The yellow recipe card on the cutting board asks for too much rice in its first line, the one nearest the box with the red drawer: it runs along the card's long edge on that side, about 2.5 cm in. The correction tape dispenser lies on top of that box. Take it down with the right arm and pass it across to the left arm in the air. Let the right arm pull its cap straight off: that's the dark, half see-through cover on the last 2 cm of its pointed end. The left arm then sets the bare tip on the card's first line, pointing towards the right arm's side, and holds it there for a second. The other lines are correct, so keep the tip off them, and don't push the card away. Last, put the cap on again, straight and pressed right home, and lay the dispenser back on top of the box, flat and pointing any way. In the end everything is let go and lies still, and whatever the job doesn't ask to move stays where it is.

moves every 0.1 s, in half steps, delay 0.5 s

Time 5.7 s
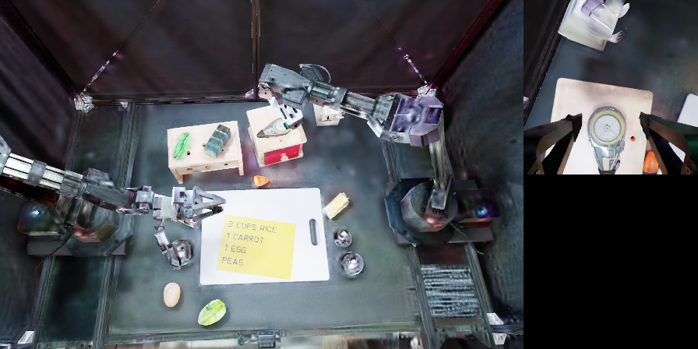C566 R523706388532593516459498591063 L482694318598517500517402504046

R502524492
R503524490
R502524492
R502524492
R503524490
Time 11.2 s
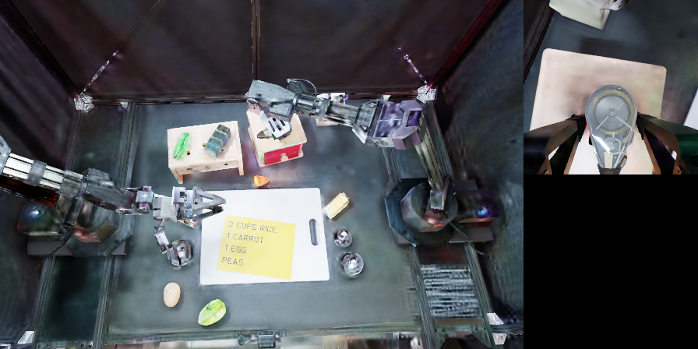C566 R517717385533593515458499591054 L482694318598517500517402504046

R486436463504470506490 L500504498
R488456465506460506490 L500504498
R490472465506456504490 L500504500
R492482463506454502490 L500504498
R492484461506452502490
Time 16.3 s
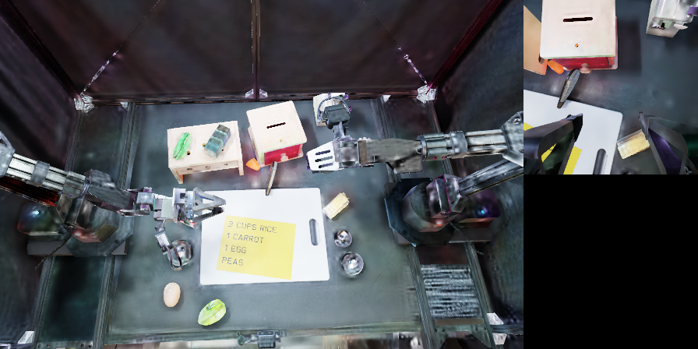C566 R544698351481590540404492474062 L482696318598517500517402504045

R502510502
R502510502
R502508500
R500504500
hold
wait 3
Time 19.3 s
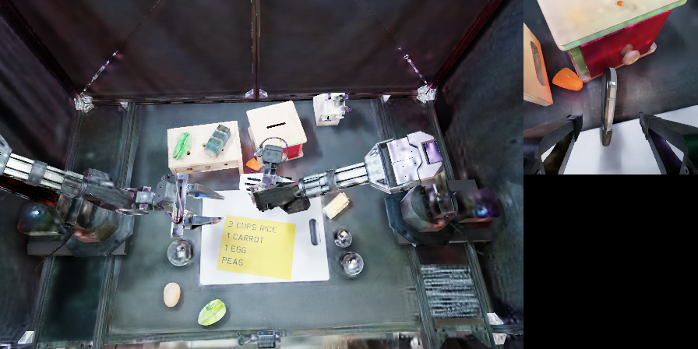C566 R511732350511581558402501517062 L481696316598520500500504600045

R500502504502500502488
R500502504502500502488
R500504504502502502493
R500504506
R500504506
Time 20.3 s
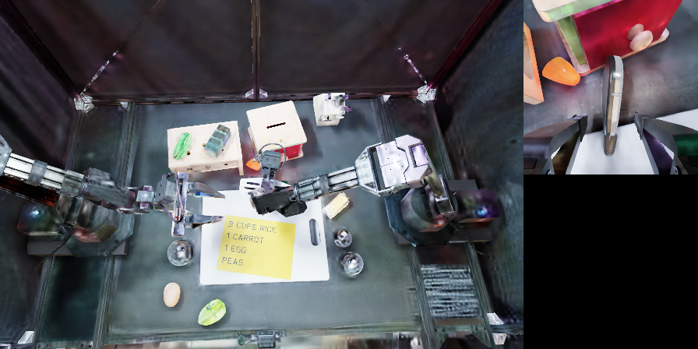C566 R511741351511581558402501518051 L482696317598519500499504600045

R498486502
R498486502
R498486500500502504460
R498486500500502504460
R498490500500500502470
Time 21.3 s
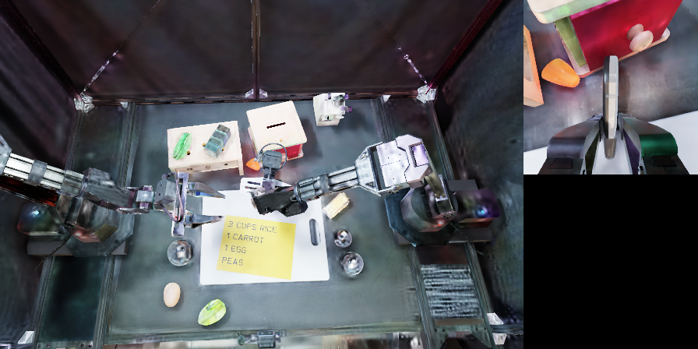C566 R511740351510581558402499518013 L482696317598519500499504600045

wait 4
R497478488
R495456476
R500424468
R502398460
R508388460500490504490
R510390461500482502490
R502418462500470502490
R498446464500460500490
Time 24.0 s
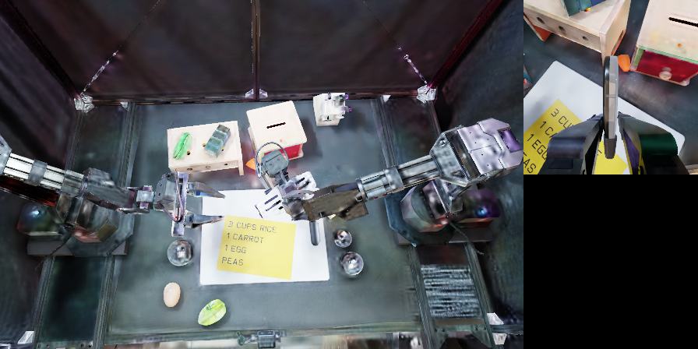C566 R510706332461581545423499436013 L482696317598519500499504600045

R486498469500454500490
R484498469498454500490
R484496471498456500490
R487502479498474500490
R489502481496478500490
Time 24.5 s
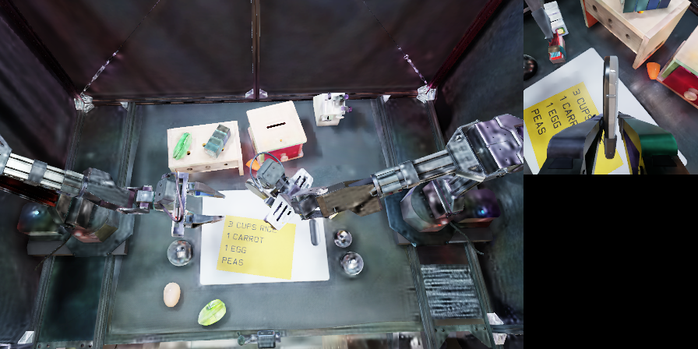C566 R508704325447580528452500412013 L482696317598519500499504600045

R489502479498476500490
R487500479498474502490
R489502483498482502490
R489502483496482500490
R489502481498478500490
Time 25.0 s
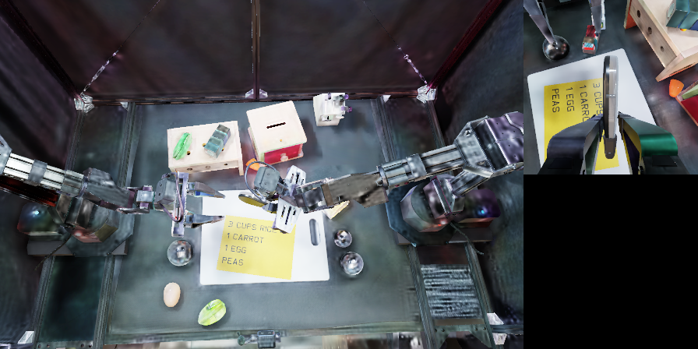C566 R506702321442580514478500402013 L482696317598519500499504600045

R487498481496478502490
R487496487496486502490
R486498491496494502490
R486500493
R486498493
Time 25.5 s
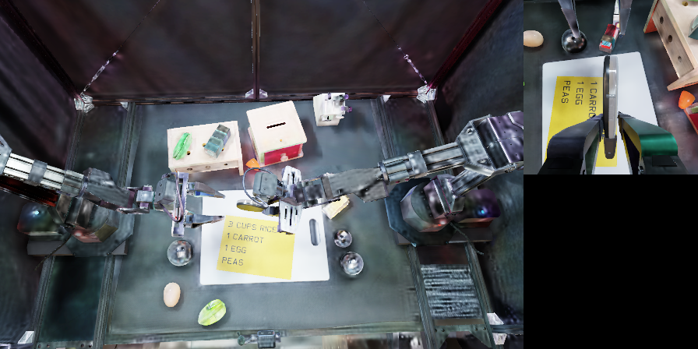C566 R506701318441581503495501400013 L482696317598519500499504600045

R486498495
R486498495
R488500495
R492504498
R496506498
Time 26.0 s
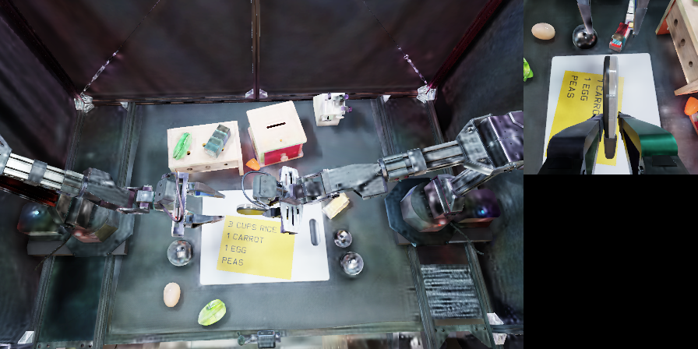C566 R506701317442581500500500400013 L482696317598519500499504600045

R498504500
R498500500
hold
hold
hold
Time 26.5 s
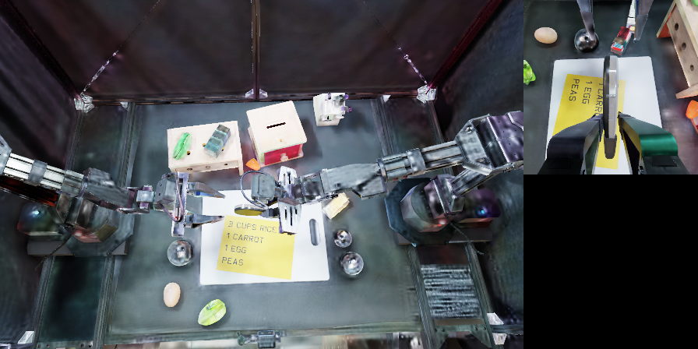C566 R504701317441580499500499400013 L482696317598519500499504600045

hold
L524506499
L542512496
L550510495
L534504494
L528500496
L528500494
L528500494498502498500
L522500493
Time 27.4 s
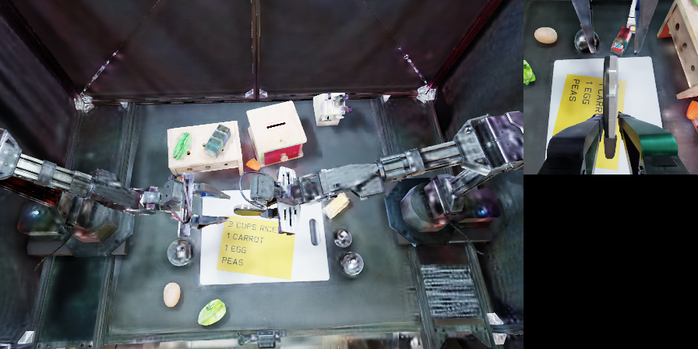C566 R504701317441580499500499400013 L487698317598520500499504600045

L520498495
L518498497
L518498497
L518498497
L514496499
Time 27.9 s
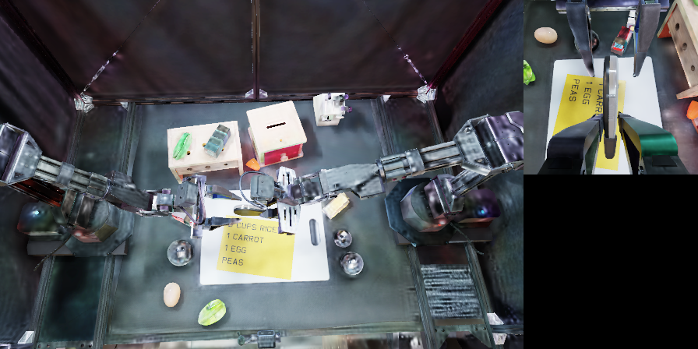C566 R504701317441581499500499400013 L493700316598520500500504600045

L508494498
L504494498
L502494498500502498460
L502494500500502498460
L502494500500500498469
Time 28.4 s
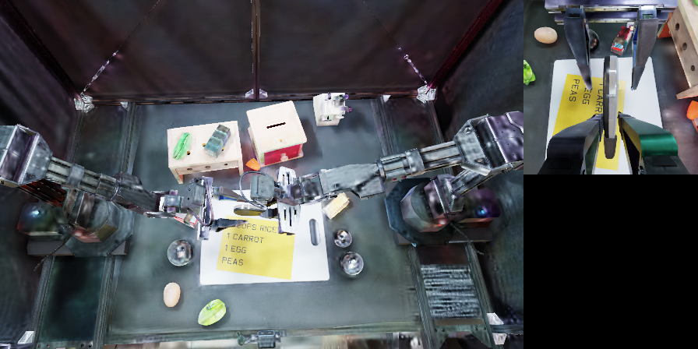C566 R504701317441581499500499400013 L496700316598520499500504600045

L500494500500500500486
L500494500500500500486
L500494500500500500486
L502492500
hold
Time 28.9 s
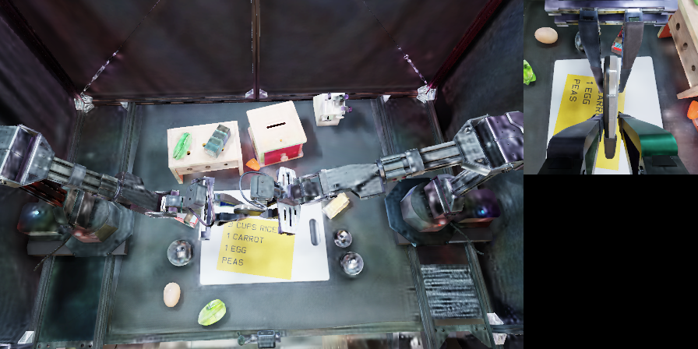C566 R504701317441581499500499400013 L496700315598520499501504600014

L500496500
L500496500
L500496500
L500496500
hold
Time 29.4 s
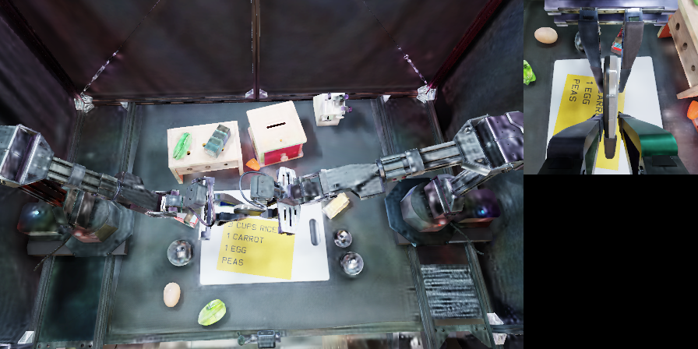C566 R504701317441581499500499400013 L496700315598521499500504600014

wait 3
R500502500500502500540
R500500498500500500540
R500500498500500502540
R500498498500500502521 L500508500
R502502498500500500507 L500508500
R502502498 L500506500
R502502500 L500508500
L500506500
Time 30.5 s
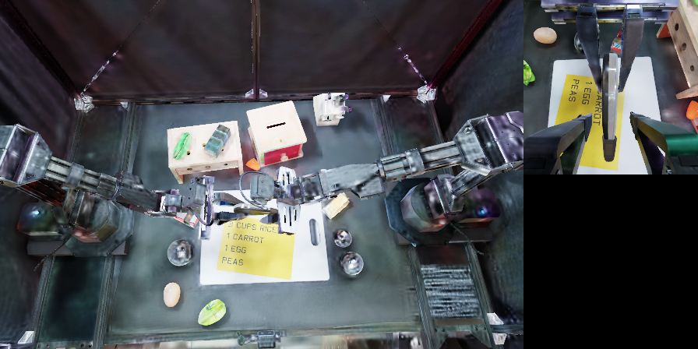C566 R504701317440580499500499400058 L497699315598519499500504600014

R522506499500500502500 L500506500
R542508498 L498506500
R554502495500500506500 L500502500530504500490
R557500491500498508500 L500502500554510499490
R551500489502498508500 L500500498558512497490
R545502491502498506500 L500500498548510499490
R535502492 L498500498544508499490
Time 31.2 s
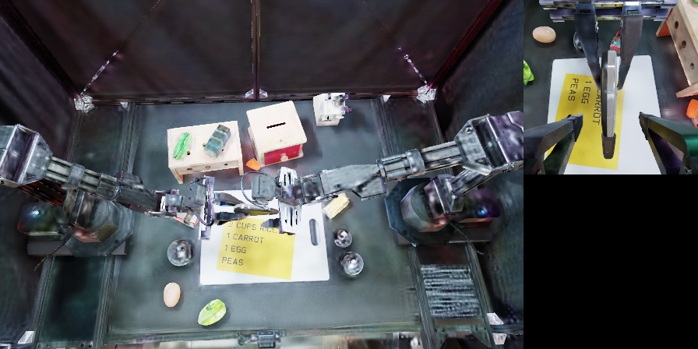C566 R508702318440580500498499400061 L497699316598520499501501600014

R528502494 L498500498542508498490
R524504497500498502500 L498500496536508498490
R520502495 L498502496532506500490
R518502495 L498502496530506500490
R518504495500498502500 L498502494528506500490
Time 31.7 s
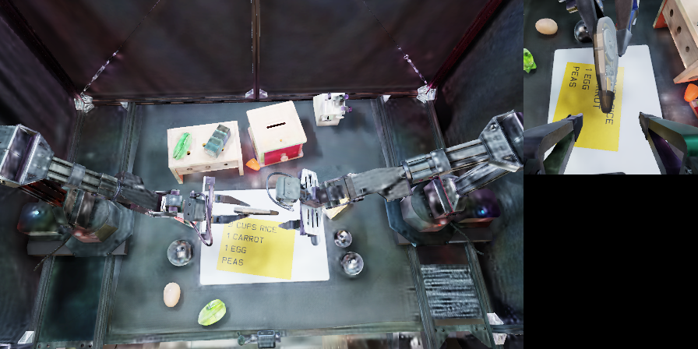C566 R517703317437577500498499400061 L497700316598519499508464593014

R520504493 L498504496528506500490
R514504493 L498502494560512500490
R508502494 L496502494594518497490
R504504496 L496502494610520498490
R502502496 L496504494612520499490
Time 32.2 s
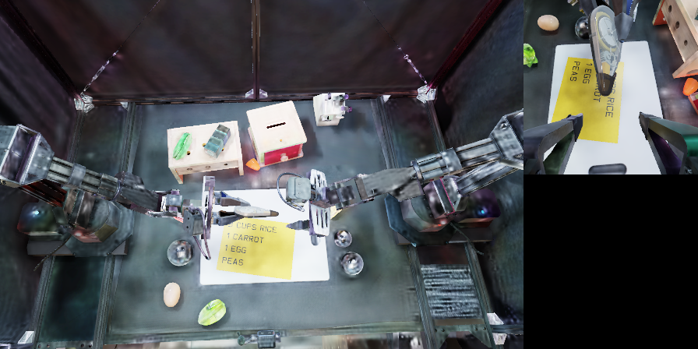C566 R521703317436577500498499400061 L497699317598519500512439578014

R502502496 L496506494568514500490
R502502496 L494506496524506499490
L494506496
R502504498 L494508496
L494508496
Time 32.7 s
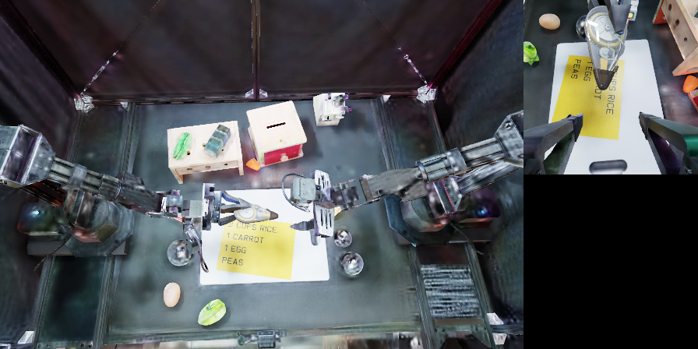C566 R522703316435576500499499400061 L497699317598517500517402510014

L494506496
L494506498
L496504500
L496504500
L498500498
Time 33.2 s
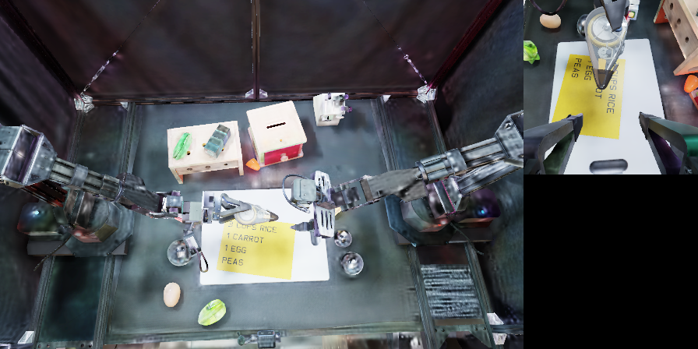C566 R523704316435576500499499400061 L498698317599516499516401504014

hold
hold
hold
hold
R480502497
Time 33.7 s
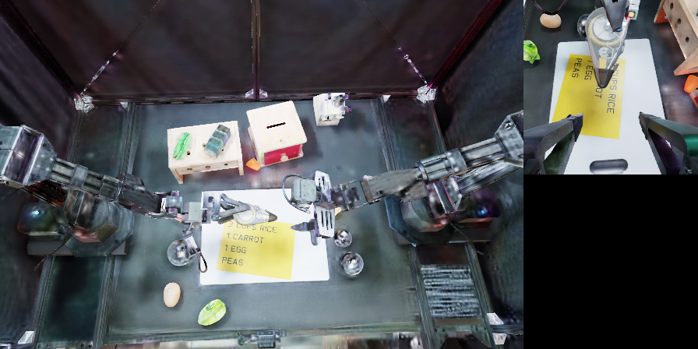C566 R523704316435576500499499400061 L497699317599517499517402504014

R464504494
R454504491
R454498491
R464496494500502504500
R468496494500502504482
R472494492498502502482
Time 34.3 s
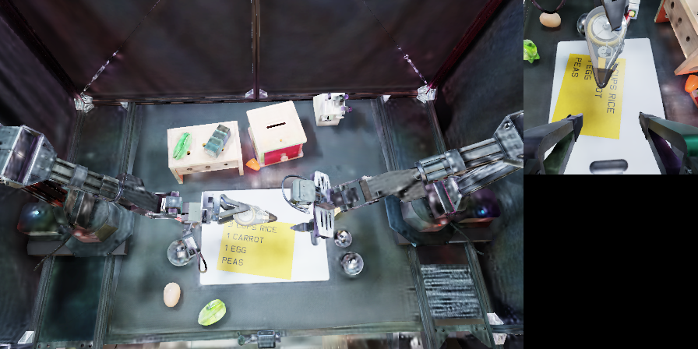C566 R521705316436577500499499400061 L497699317599517499517402504014

R472494492498502502490
R474496494
R474496494
R476494495
R480492495
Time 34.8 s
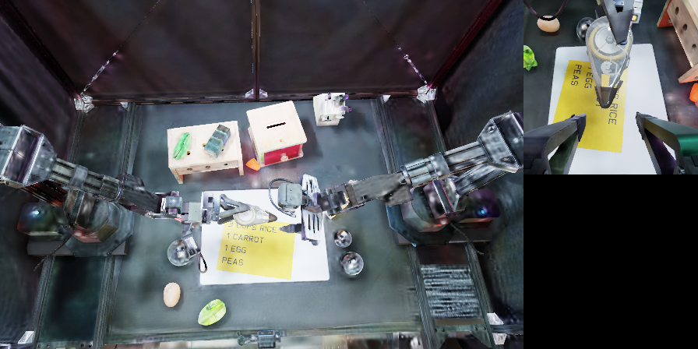C566 R515706315436577500499499400045 L497699317599517499517402504014

R486492497
R488490497
R490492497
R490492497
R490490497
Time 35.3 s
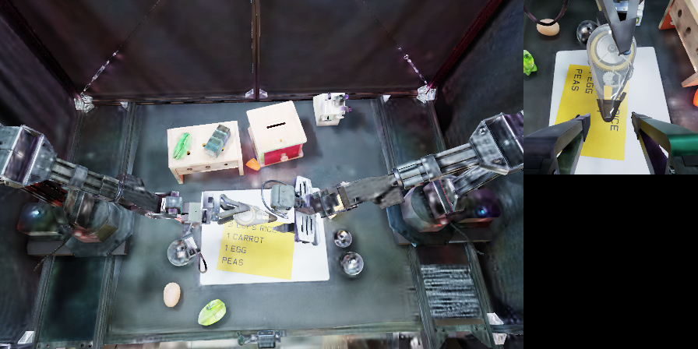C566 R512706314436577500498499400045 L497699317599517499517402504014

R492492498
R496496498
hold
hold
hold
hold
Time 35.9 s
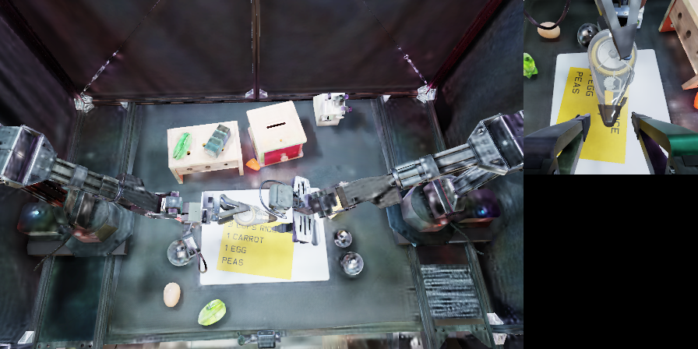C566 R511705314435576500498499400045 L497699317599517499517402504014

R500502500500500500460
R500500500500500500460
R500500500500500500470
R500502502500500500483
R502500500502500500483
R502500500500500500483
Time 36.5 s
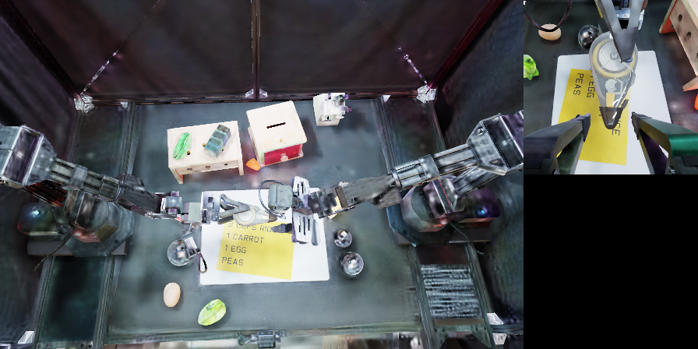C566 R511705313435576500498498400024 L497699317599517499517402504014

hold
hold
hold
hold
hold
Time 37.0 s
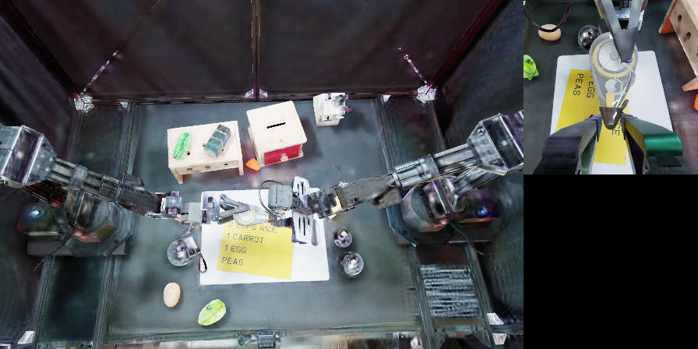C566 R510705313435576500498499400018 L497699317599517499517402504014

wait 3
R506502502
R510502503
R520504501
R528506502
R538508500
R542508500
R542508496
R540508496
R528508498 L496516504502500508490
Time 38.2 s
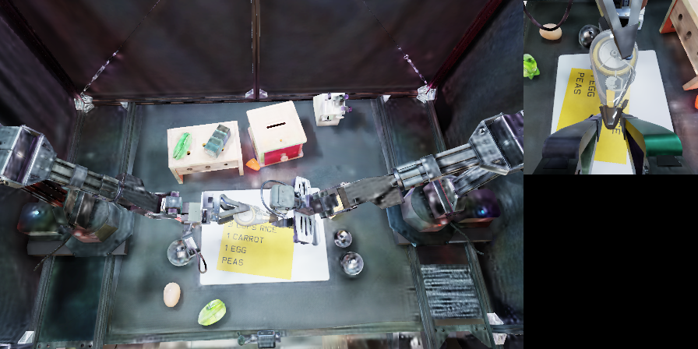C566 R513706314435576500498498400018 L497699317599517499517402504014

R516506499 L490530505501500516490
R508504498 L482550507500498526490
R506504498 L477560515500498532490
R506504498 L475568515502498536490
R504504496 L473568518502496536490
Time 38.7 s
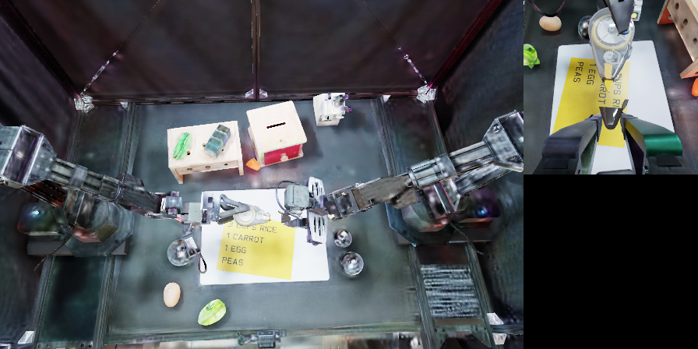C566 R520706314435576500498498400018 L497700317598518499518402504014

R504504496 L475564517502496534490
R502504498 L479556517500496530490
L483546517501496524490
L493528514501498514490
L497522512499498512490
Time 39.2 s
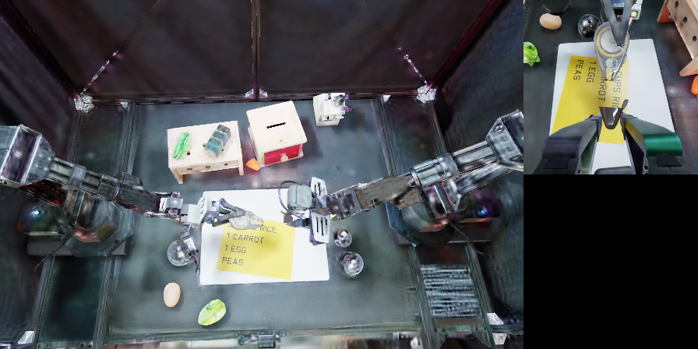C566 R520707314435576500498498400018 L492713317591541499541409503014

L497522510499498512490
L499518512499496510490
L501516510500496508490
L503514510502496508490
L501514510502498508490
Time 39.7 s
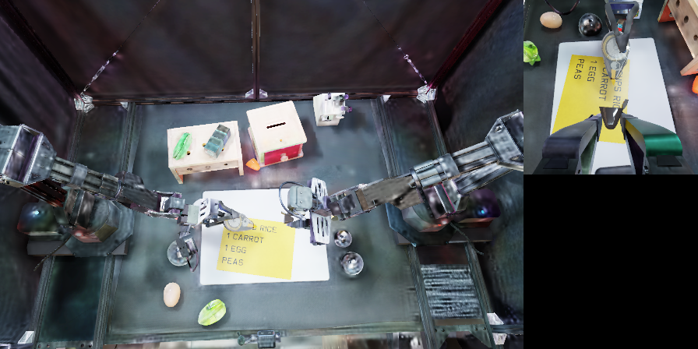C566 R521707313435576500498498400018 L487723319582557499557418502014

L502512508500498508490
L504508508
L507502510
L510498509
L510498509
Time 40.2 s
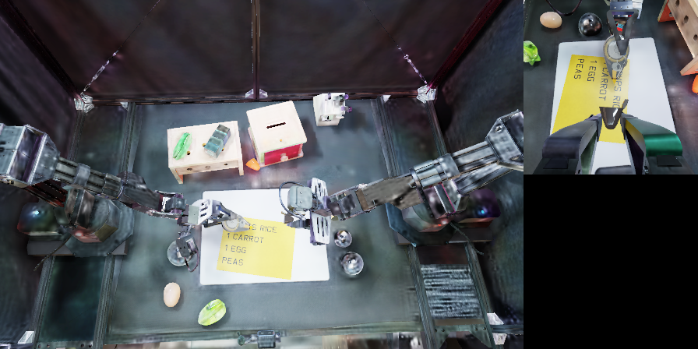C566 R521707313435576500498498400018 L485727319578563500563422502014

L508498508
L510496509
L508496506
L504500504
hold
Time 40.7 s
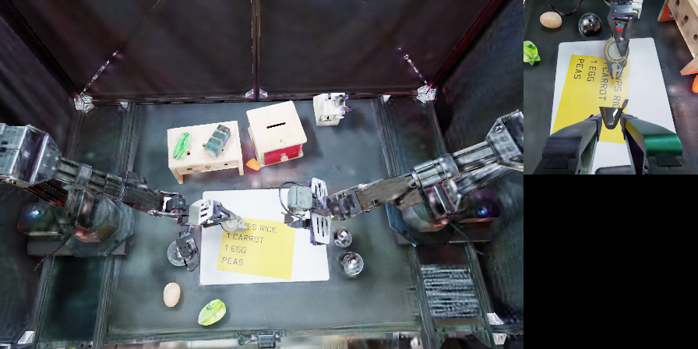C566 R521707313435576500498498400018 L485728320576564500564424503014

hold
hold
hold
L500504498
L500506498
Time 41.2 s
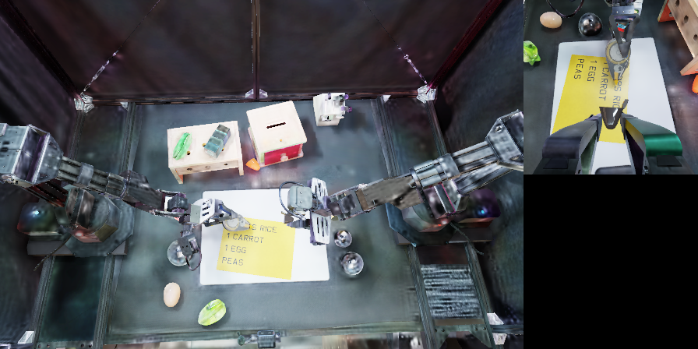C566 R521707313435576500498498400018 L486728320577564500564423503014

L500508500
L500508500
L498510498
L498510500
L496510500
L496510500
L494512500
L494512500
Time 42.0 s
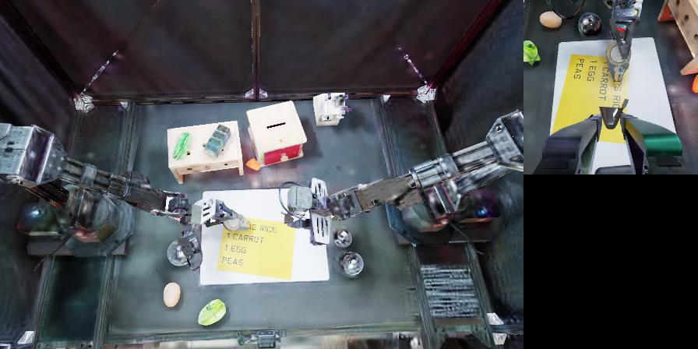C566 R521707313435576500498498400018 L486729320577564501564423503014

L494512500
L492512500
L492514500
L492514500
L490514499
